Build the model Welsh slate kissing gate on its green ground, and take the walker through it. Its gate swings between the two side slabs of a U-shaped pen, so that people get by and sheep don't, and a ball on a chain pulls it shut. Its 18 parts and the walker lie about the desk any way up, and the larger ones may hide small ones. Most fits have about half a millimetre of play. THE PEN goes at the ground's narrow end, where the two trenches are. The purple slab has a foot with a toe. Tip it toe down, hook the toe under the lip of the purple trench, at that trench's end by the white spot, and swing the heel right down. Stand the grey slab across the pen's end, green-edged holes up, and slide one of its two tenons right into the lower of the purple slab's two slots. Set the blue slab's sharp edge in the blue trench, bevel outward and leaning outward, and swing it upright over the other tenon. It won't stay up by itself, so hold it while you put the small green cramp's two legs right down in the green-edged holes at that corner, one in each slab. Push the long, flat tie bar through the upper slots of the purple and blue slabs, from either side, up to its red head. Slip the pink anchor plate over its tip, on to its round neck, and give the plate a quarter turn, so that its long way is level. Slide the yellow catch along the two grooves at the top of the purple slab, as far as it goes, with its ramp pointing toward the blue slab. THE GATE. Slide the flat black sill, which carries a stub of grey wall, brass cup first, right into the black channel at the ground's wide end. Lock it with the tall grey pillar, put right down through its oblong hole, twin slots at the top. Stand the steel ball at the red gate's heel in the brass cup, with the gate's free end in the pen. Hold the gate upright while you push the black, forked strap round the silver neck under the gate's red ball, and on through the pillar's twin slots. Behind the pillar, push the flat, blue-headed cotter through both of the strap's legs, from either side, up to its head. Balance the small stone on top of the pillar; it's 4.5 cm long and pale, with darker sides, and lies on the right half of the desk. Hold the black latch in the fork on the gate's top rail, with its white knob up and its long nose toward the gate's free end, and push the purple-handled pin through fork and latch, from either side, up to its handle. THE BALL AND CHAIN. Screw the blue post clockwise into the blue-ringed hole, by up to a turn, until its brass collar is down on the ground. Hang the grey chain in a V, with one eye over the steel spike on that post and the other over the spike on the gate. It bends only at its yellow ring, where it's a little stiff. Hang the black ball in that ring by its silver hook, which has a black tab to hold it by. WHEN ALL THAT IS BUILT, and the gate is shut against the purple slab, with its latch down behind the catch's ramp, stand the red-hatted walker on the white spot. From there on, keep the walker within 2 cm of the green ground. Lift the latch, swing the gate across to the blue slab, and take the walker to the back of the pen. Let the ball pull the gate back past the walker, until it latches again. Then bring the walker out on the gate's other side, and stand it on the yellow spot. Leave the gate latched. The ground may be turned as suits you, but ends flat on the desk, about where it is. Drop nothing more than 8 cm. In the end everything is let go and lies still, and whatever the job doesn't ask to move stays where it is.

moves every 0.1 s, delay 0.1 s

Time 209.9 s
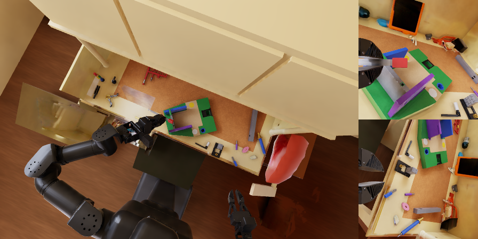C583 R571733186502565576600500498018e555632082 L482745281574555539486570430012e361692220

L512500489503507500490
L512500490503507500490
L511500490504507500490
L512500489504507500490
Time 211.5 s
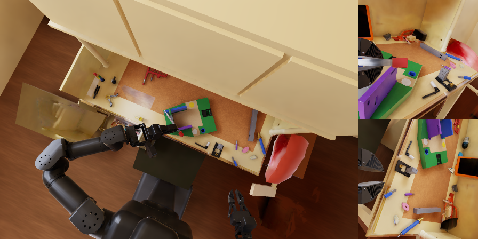C583 R571733186502565576600500498018e555632082 L499743267586547520463584461012e367697225

L511499491505509499490
L510500492505509500490
L508500494505507500490
L507500495505507500490
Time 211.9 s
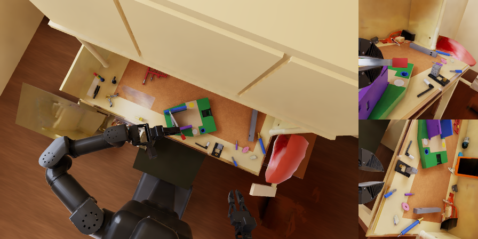C583 R571733186502565576600500498018e555632082 L503743263588545513459587472012e369698227

L508500494505508500490
L508500495504507500490
L507500495504506500490
L505500496503505500490
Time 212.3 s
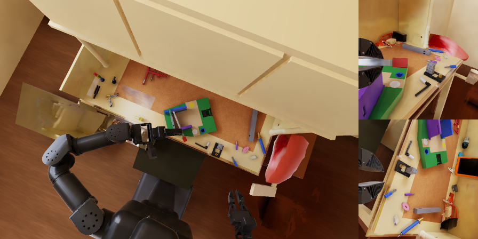C583 R571733186502565576600500498018e555632082 L506743261589545507457589482012e372699229

L504500496503506499490
L505500496504506499490
L505501497504506500490
L505500496504506500490
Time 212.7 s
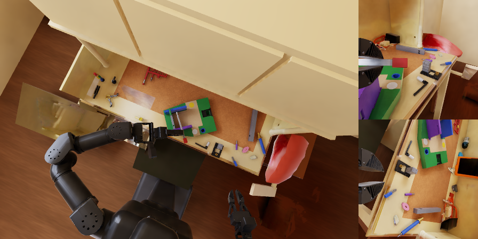C583 R571733186502565576600500498018e555632082 L507743260590544502456590491012e374699231

L504500498503505500490
L503500497502504500490
L503500498503504500490e505506502
L503500497503505499490e506506502
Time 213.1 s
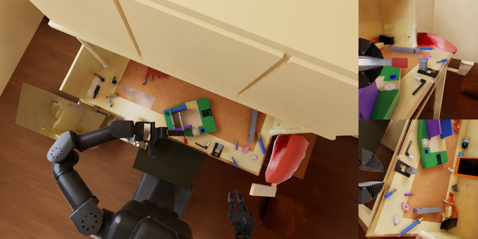C583 R571733186502565576600500498018e555632082 L508743259590544497456590498012e376699233

L503501497503505499490
L503502498503505500490
L504500498503505500490
L503500498503504500490
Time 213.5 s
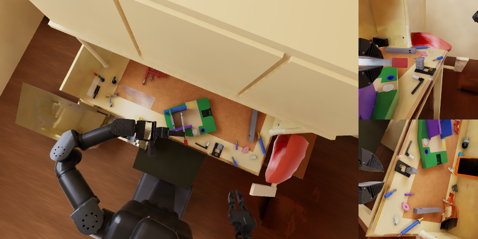C583 R571733186502565576600500498018e555632082 L509743258589544493456590506012e378701234

L503500498502503500490
L503501498501503500490
L503502498501503499490
L502502498502503499490
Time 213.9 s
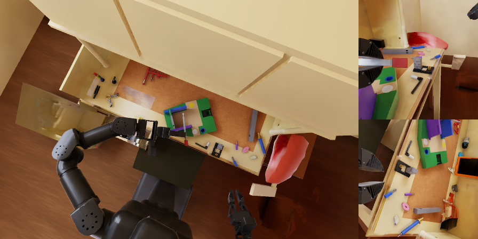C583 R571733186502565576600500498018e555632082 L510744257589544490457589510012e380701235

L502502497
L502501498
L501500498
hold
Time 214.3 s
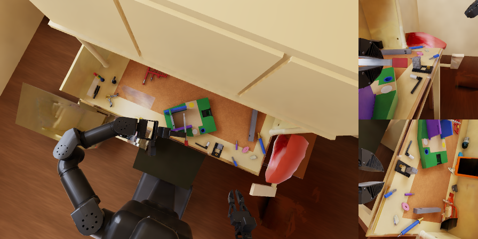C583 R571733186502565576600500498018e555632082 L511744257589544489457589513012e381701235

hold
R496500504499499502514
R492501508499498504514
R489502510498497504510
R490503509498498504500
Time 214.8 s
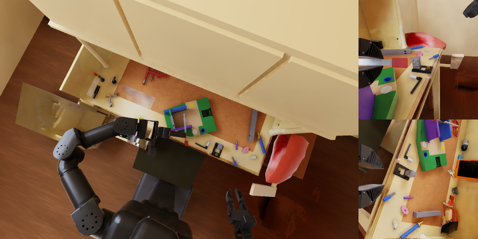C583 R569733188498566575600503499029e557631083 L511744257589544489457590513012e381701235

R490502510499498503500
R490502510499499502500
R490502510498499502500
R488503510498498503500
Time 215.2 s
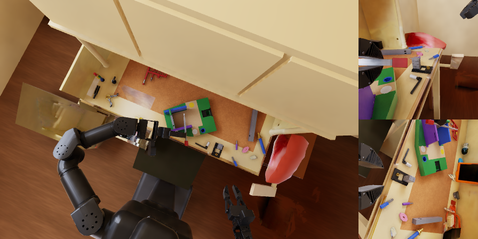C583 R565733192495567574600507500031e561632086 L511744257589544489457590513012e381701235

R488502510499498503500
R488502510499498502500
R489502510499498502500
R491502507
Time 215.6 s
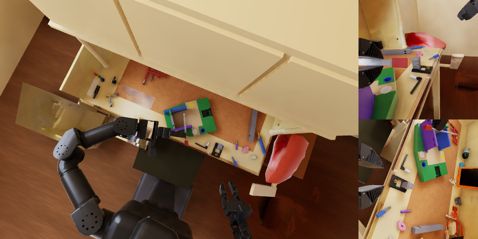C583 R560734196490568573599511503031e566633089 L511744257589544489457590513012e381701235

R492502507499499502500
R490502509e513509504
R490502510499499502500e515511504
R489500511
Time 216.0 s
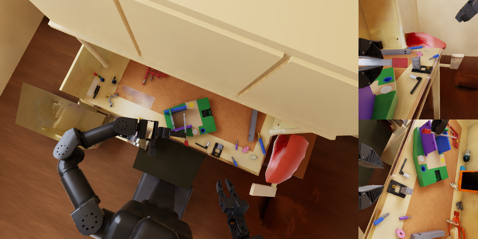C583 R556735199488568572599514504031e571635092 L511744257589544489457590513012e381701235

R491501511499499502500
R489502510499498502500
R490501510499498501500
R491501508
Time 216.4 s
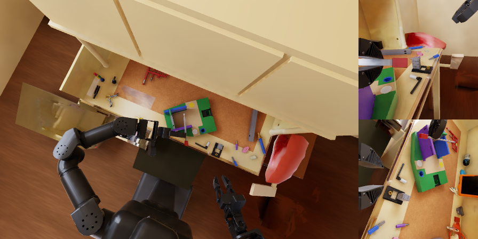C583 R552735203485569571599516505031e576639095 L511744257589544489457590513012e381701235

R492501509500499502500e514513505
R490502510e516516506
R490501511499499502500
R489501510
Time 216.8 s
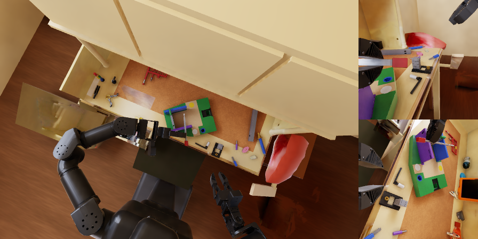C583 R548735207482569570598518506031e581643098 L511744257589544489457590513012e381701235

R490500511500499502500
R489501510
R490502510499499502500
R491501508e514520508
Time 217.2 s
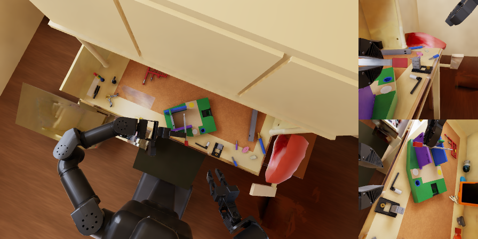C583 R544735211480569570598521508031e586648102 L511744257589544489457590513012e381701235

R492500509499500502500e514522507
R490500511
R489501511500499502500
R488501510499498503500
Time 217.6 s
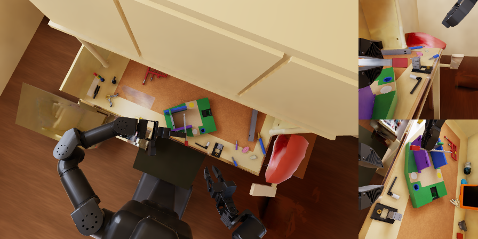C583 R540736215478569569597523508031e592657106 L511744257589544489457590513012e381701235

R490501511
R490500512500499502500
R489501510499499503500
R492501508
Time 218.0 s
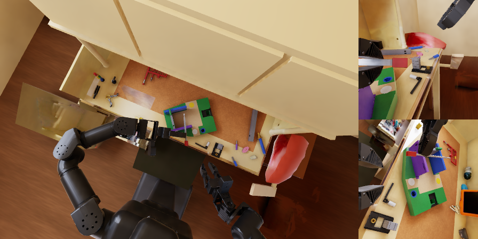C583 R535736219474569568596526510031e596664112 L511744257589544489457590513012e381701235

R492501508499499501500
R491502509499499502500e500489520
R490502510e500490521
R490502510499499502500
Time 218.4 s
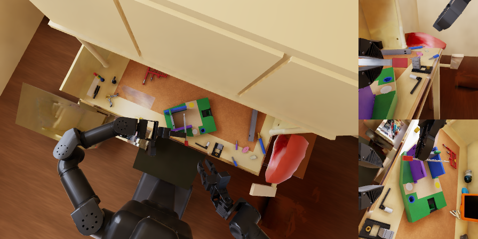C583 R531736223472569567595528511031e596660119 L511744257589544489457590513012e381701235

R490502509498499502500
R491502510498499502500
R490502510499499502500
R492502509499499502500
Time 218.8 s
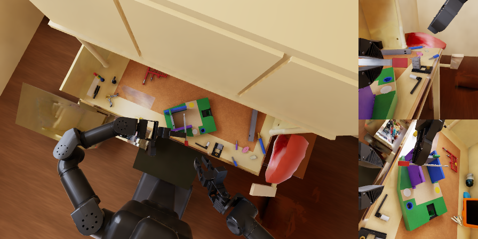C583 R527736227469569565594531512031e595655128 L511744257589544489457590513012e381701235

R492502508499499503500
R493502509499499503500
R492503509
R493503509499499502500
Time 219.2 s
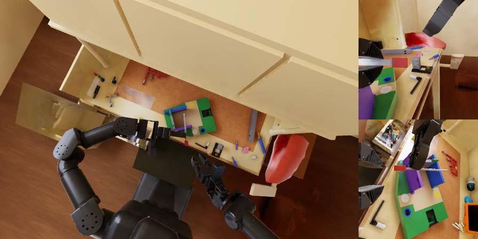C583 R524737230465569564593535513031e594653134 L511744257589544489457590513012e381701235

R494503507499499503500
R496502507
R495502506499499502500
R495502505
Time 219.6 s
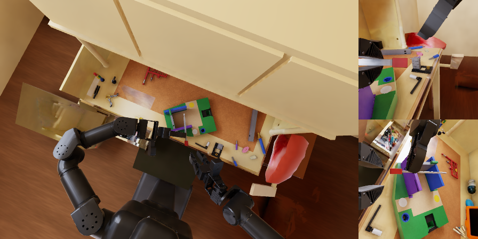C583 R521737233462568562592538514031e593652139 L511744257589544489457590513012e381701235

R497502505
R496502504499500501500
R497501504
R498502504499500501500
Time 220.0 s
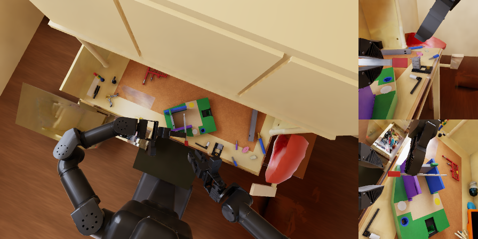C583 R519738235461569561591539514031e592651142 L511744257589544489457590513012e381701235

R498502504e501505504
R499503503e502505503
R499502502
R499502503
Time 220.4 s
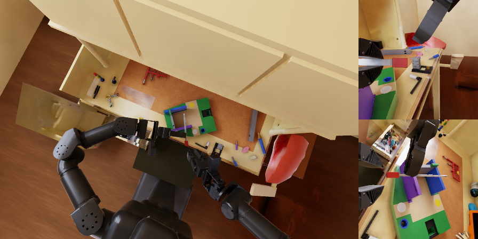C583 R518738236460569561591540514031e592652144 L511744257589544489457590513012e381701235

R499502503500500501500
R500502502
R500502502
R499502503
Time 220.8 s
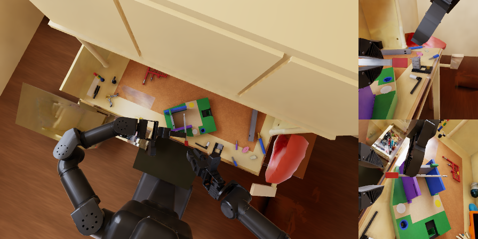C583 R518739237459568561590541514031e592652145 L511744257589544489457590513012e381701235

R499502503
R499502502
R499502502
R499502502
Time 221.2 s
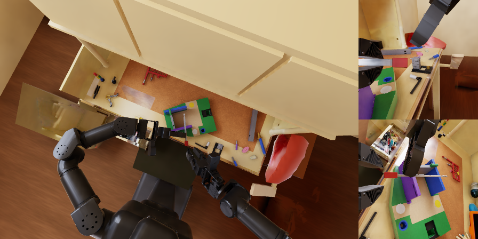C583 R517740237459568561590541514031e591652147 L511744257589544489457590513012e381701235

R499502503
R499502503
R500501502
hold
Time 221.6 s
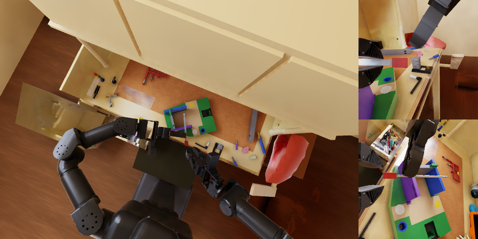C583 R516740238459568561590541515031e591652148 L511744257589544489457590513012e381701235

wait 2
R498503503
R496506505
R495507505
R496506505
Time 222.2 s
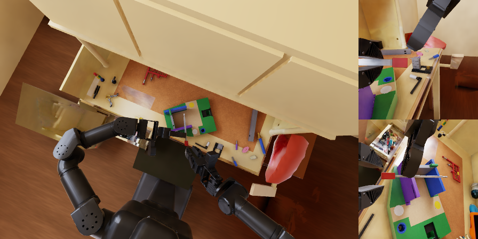C583 R515742240459568561590541515031e590653151 L511744257589544489457590513012e381701235

R497506505
R497505505
R498503502
R499503502
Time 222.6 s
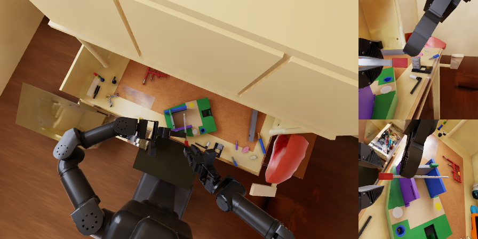C583 R514744241459568561590541515031e589653154 L511744257589544489457590513012e381701235

R498503503
R498504503499500500500
R498503503
R498503503
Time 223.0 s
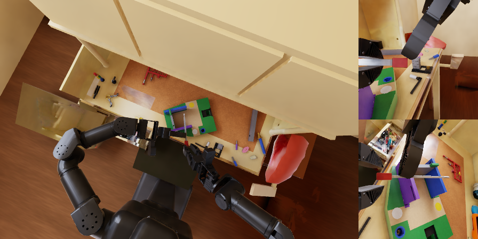C583 R513745242459569560590541514031e589654156 L511744257589544489457590513012e381701235

R498503502
R499503502
R499502502
R499502502
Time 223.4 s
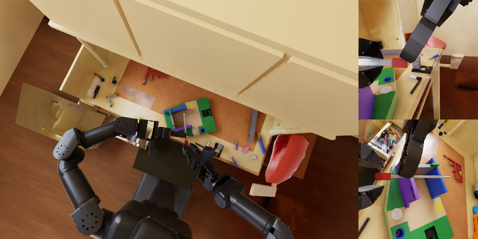C583 R512746243459569560590541514031e588654158 L511744257589544489457590513012e381701235

R499501501
R499501501
R499501502
R499502502
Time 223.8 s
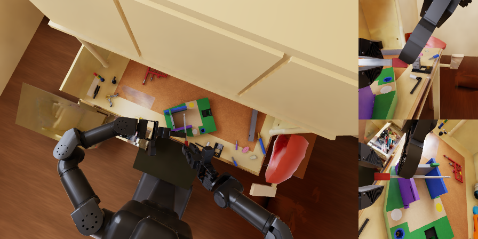C583 R512746244459569560590541514031e588654159 L511744257589544489457590513012e381701235

R499502502
R499502502
R499502502
R499502502
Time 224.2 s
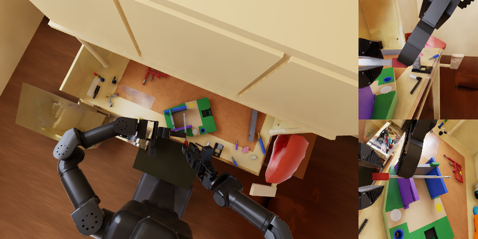C583 R512747244459569560590541514031e587655160 L511744257589544489457590513012e381701235

R498502502
R499501502
R500501501500501500469
R500501500500501500469
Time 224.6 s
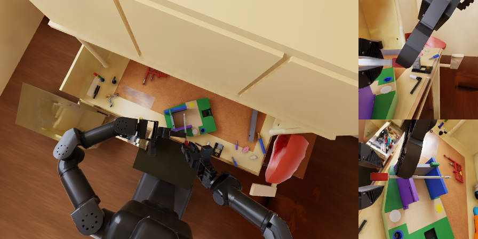C583 R511747245460569560590541514026e587655161 L511744257589544489457590513012e381701235

R499501499499500500478
R500501499499500500487
R500501499500500500487
R500501499500500500487
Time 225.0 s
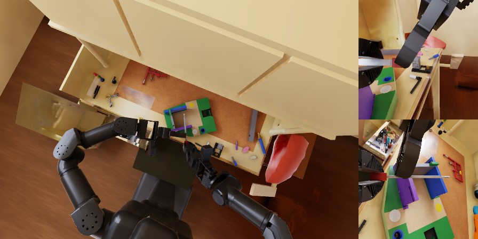C583 R511747245460569560590541513014e587655161 L511744256589544489457589513012e381701235

hold
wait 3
L500500501500500500514
L500500501500500500513
L500500500500500500511
